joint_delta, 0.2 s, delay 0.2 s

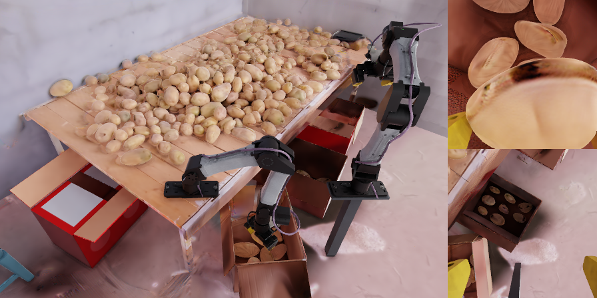R joints -14 77 97 -84 -5 -12, 269 -360 750, 44 -2 -90, -1 -100 2, 94. L joints -99 156 55 11 0 -48, -42 41 191, 0 0 -100, -78 -63 0, 88. Camera -747 198 1325, 75 -1 -66, -1 -100 0

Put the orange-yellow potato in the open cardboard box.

L500495499495497500459
